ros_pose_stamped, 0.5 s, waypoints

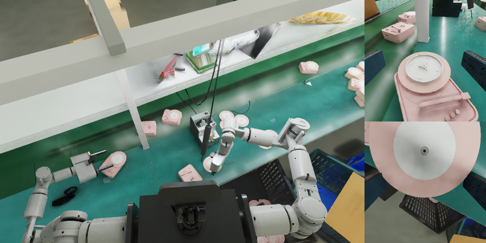R 342 -197 105, -3 3 -100, 77 -63 -5, 91. L 440 434 104, 47 -81 -35, -87 -50 -1, 93. Camera -103 21 1254, 56 -3 -83, -7 -100 -1
right_pose: {position: {x: 0.3423, y: -0.1969, z: 0.1050}, orientation: {x: -0.903, y: -0.429, z: 0.008, w: 0.022}}
right_gripper: {position: 0.0911}
left_pose: {position: {x: 0.4400, y: 0.4335, z: 0.1044}, orientation: {x: 0.709, y: -0.415, z: 0.495, w: 0.282}}
left_gripper: {position: 0.0930}

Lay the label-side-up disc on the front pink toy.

right_pose: {position: {x: 0.2764, y: -0.0898, z: 0.0867}, orientation: {x: -0.820, y: -0.572, z: -0.017, w: 0.018}}
right_gripper: {position: 0.0853}
left_pose: {position: {x: 0.4400, y: 0.4334, z: 0.1044}, orientation: {x: 0.709, y: -0.415, z: 0.495, w: 0.282}}
left_gripper: {position: 0.0940}
